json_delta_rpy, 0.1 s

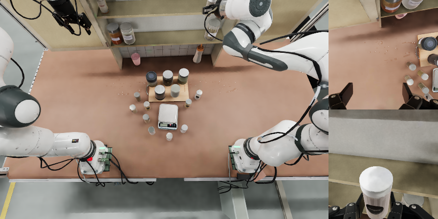R 655 -213 559, 81 19 -55, 23 -97 1, 43. L 523 439 533, 2 -3 -100, -15 -99 2, 85. Camera -92 24 1048, 36 1 -93, -1 -100 -1

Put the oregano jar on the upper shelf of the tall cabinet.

{"right": {"position": {"x": 11.0, "y": 2.4, "z": 0.1}, "grip": 0.25}, "left": {"position": {"x": -2.8, "y": -6.6, "z": -4.5}}}
